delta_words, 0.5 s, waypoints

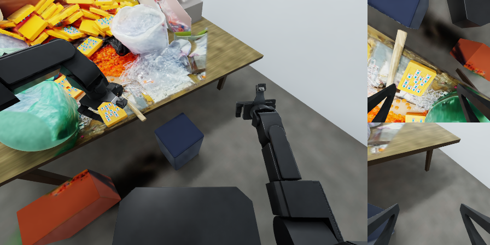R 296 513 388, 8 55 83, 99 -14 -1, 99. L -266 458 312, 0 100 -1, -40 -1 -92, 99. Base. Camera 584, 2 87 49, 100 -2 0

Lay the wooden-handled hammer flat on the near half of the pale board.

R right 0 L right 1 tipaway 0 B517518485
